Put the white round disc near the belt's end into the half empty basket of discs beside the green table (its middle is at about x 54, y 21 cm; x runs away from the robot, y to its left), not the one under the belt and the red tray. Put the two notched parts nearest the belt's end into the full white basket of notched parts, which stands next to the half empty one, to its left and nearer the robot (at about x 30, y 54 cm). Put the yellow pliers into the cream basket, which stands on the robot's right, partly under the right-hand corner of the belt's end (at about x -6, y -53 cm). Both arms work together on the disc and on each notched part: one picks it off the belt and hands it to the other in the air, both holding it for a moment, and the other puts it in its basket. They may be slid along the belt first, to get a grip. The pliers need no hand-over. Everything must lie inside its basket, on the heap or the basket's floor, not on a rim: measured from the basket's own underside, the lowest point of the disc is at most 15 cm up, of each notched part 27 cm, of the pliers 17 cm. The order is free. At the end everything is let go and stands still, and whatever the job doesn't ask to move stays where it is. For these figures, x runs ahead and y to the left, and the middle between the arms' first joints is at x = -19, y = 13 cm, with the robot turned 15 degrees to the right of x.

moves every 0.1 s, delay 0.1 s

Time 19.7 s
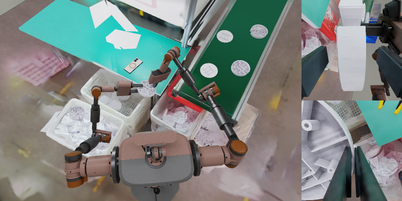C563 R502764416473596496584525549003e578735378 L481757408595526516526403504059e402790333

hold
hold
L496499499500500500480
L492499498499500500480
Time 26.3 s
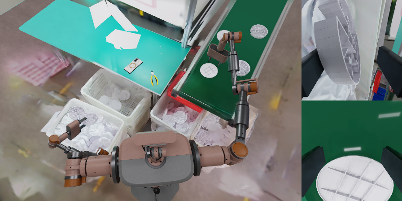C563 R618765468510598515578502438069e623716379 L363829376544550574524413544060e404808291

R493507490 L489487486e486502487
R488504483499500501500 L488480484
R485505479498500502500 L490474486
R478506470497499502500 L493459491
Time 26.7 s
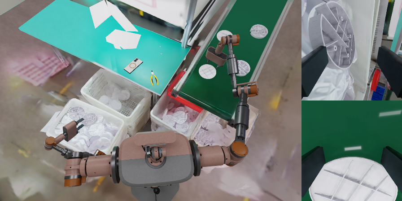C563 R614768463509599514578502437069e626723377 L360823372544550575524413543060e400808288

R473507462497499502500 L495447495
R471507460497498502500 L496442498
R471507461498497501500 L497442498
R471507462499496500500 L497454499
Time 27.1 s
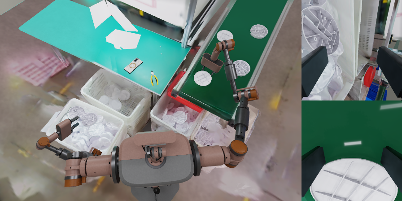C563 R603771448506599510578502438069e630732375 L358803369545550574523414544060e393807292

R471506462499495500500 L497467500e484492520
R472506463500495500500 L498484500e493495516
R472506463500496500500 L499494501
R472507463500496499500
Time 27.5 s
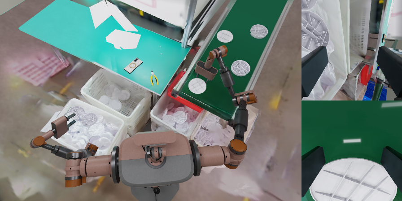C563 R591773433505599510581502441069e632740372 L358792369544550574525413543060e387804299

R471506463500495499500
R476505470500496500500
R481504476500497500500
R490502488 Le502498507
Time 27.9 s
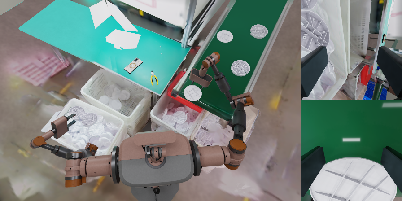C563 R581775420505599510583501445069e630746371 L358792369544550574525413543060e387804299

R497501496 Le502498507
R499488499500499500506
R498476499500499499506
R491475491504492495505
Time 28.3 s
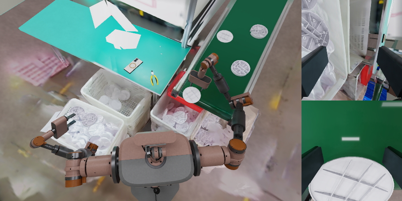C563 R579773418506599510584500446074e628746372 L357792369544550575525413543060e388804300

R484480483507485490500
R478490475509480486500
R475497472510477484500 Le502498509
R473500471511475482500 Le503498510
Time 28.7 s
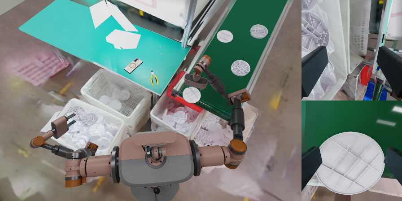C563 R572766411518596521593491465077e623741375 L357792369544550575525413543060e388804301

R473500472511475482500
R474500472511475483500
R475499472511475483500
R479498476509476481500
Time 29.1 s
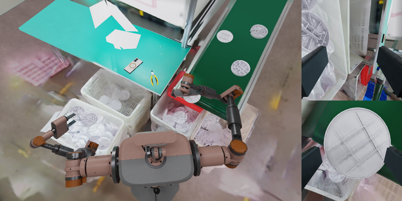C563 R562766400530585543595469496077e612738378 L357791369544550575525413543060e389804303

R482497480507476480500e471474507
R488495487504477479500e477468506 Le502498508
R494493492503478477500 Le502498509
R498492495503479477500
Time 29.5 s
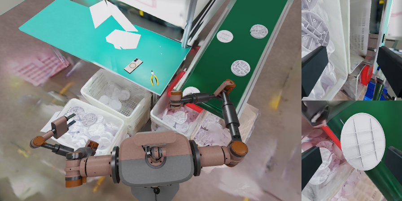C563 R555765393535572560579442523077e602729381 L357792369544550575525413543060e389803304

R499492496502479477500
R504496497503480477500e488468501
R508500497504480477500e490469500
R516508497505482479500
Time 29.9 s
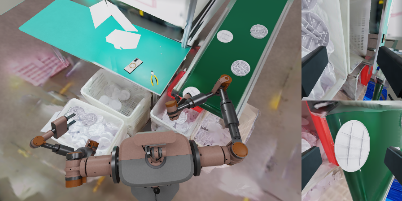C563 R556763391537558572546421540077e597719382 L357791369544550575525413543060e389803305

R522515497507485482500 Le502497509
R520516497506489487500 Le502497510
R515513498504493492500
R508507499502497496500e497494500
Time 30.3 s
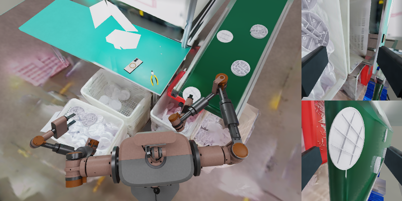C563 R563768390534544583519410540077e596715382 L357791369544550575525413543060e390802307

R503502499e497492500
hold
hold
hold
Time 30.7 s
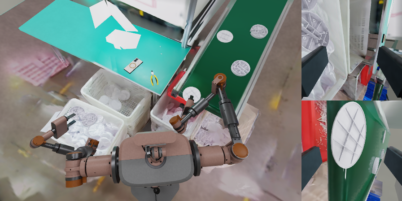C563 R565769389534542584516409539077e595714382 L357791369544550575525413543060e390802307

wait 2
R502504508
R504508516
R505509519
R507508519
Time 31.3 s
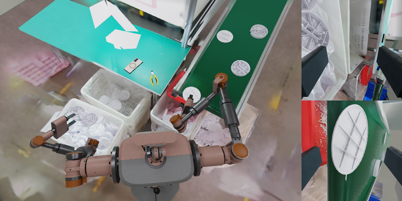C563 R565771393532543584515410540077e597713382 L357791369544550575525413543060e390802307

R505503512500500500484
R502498505500500500484e502487499
R501493503500500500478e499483499
R501491504500500500483
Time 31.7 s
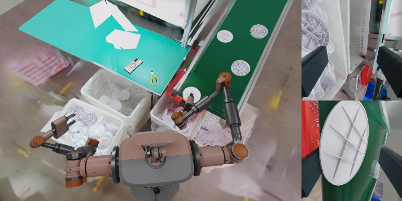C563 R567772397533543584516410540058e601709381 L357791369544550575525413543060e390802307

R502490505500500500477
R502490504500500500482
R502490504501500500477
R501490504501500500482e502483497
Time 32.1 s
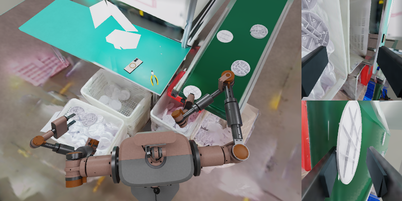C563 R567768399533543584515409540026e603704381 L357791369544550575525413543060e390802307

R501492504500500500479e501483497
R501493504500500500484
R500496502500500500494
R500498500500500500495
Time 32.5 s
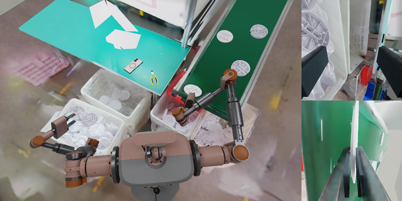C563 R567766400533542584515409540006e603700380 L357791369544550575525413543060e390802307

R500500500500500500495
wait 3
R495490502501498501495 L509496506500502499500
R491481504501495501495 L518493512500504498500
R478472508502491502495 L531488522500508497500
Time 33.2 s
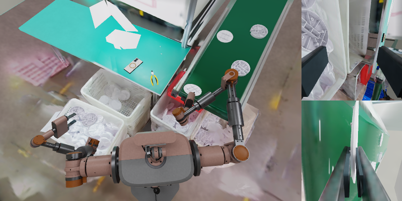C563 R567765400532543585515409540006e604698380 L358791369545550574525413543060e391802308

R468467511503488503495 L540484529501510496500
R454475514504486504495 L546480535502512495500e517487532
R444485516504485504495e485482495 L549480536501513495500e519486533
R440497516503486503495e478491498 L551479537501513495500
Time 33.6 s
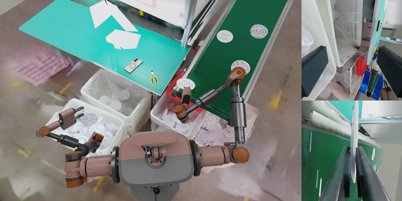C563 R552753405513540591511408539005e604688377 L376784381559546567525411539060e397798318

R439503515504486502495 L551479537501514494500
R439507514503486502495 L551479537501514494495
R439507514503486503495 L551478537502513494495
R439507515503487503495 L551479537502513494500
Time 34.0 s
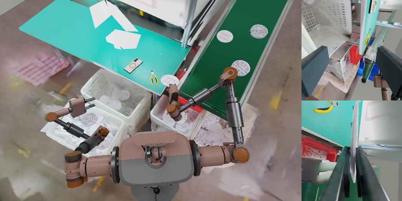C563 R527754413493535593507407536005e595688377 L397776395574540554525409533057e404792329

R439508515503486502495 L551479536501513494500e504490514
R439508515503486503495e486523505 L551479536501513495500e499490512
R439508514503487503495e488528505 L551481535501514495500
R445508513502488503495 L551480536500514495500
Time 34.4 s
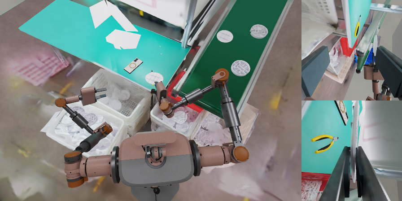C563 R502757420473530591503405532005e589694379 L418768410585533541522407528056e407787335

R449507512502489502495 L551479536500513494500e496482520
R463504509502492502495 L552482534501512495495e494485516
R474503506501494501495e498521503 L552487531501511496495
R488502503e503520504 L550492526500508497500
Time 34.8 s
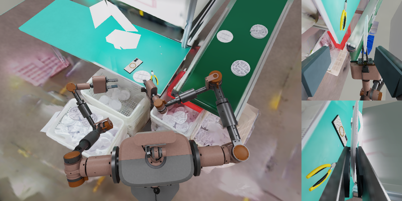C563 R483759424459527587501405530005e584701379 L439761424593525525520405523052e407780343

R497502501 L547496521500506497500e501491508
L545501516500504498500e498498502
L543505513
Re503511502 L536506509
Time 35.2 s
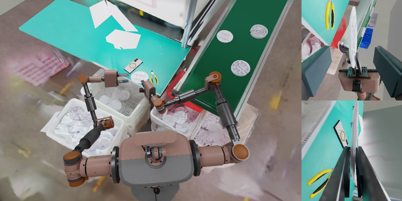C563 R480759424457527586501405530005e585705380 L458759431596522518518404521051e409776347

Re504514502 L529506505e497503498
L515503502e490503498
L504503500
hold
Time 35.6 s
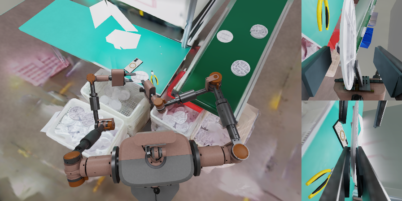C563 R480759424458527586501405530005e586708381 L468760433596522518518404520051e410777346

hold
hold
hold
hold
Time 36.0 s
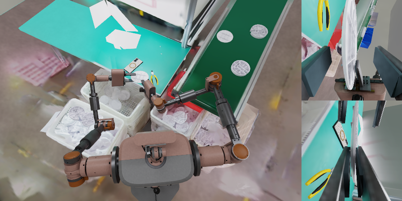C563 R480759425458527587501405530005e586708381 L468760433596522518518404521051e410777346

hold
hold
L500504499500501500480
L499507498500501500480
L499505499500500500461e488504497
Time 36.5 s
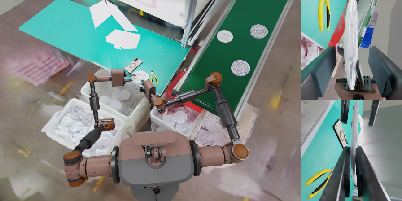C563 R481759425458527587501405530005e586708381 L468761433596522517518404521036e410777346

L500502500500500500466e488503497
L500501500500500500485
L500501500500500500493
L500501500500500500493
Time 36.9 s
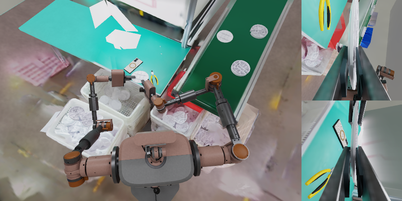C563 R481759425458527587501405530005e586708381 L468761433596521517517404521007e407778346

L499500500501500501493
L500500500
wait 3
R500500500500500500525
R500500500500500500525
R505496489500500500520 Le484502498
R511494478500500500507e506505501 Le479502498
R516496479499495493513e521494502
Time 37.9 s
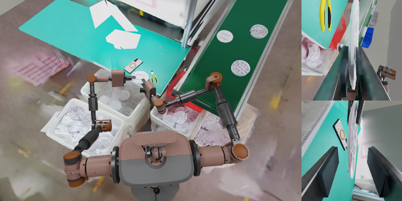C563 R482758422458526587501404530036e587707381 L468762433596522517518404520007e404778346

R519501486497489487511
R519506505496484479509 L496501500497497503493
R516511520495480474505 L492504501496494507493e474502495
R516512528494479472507 L487507501495490514493e469501495
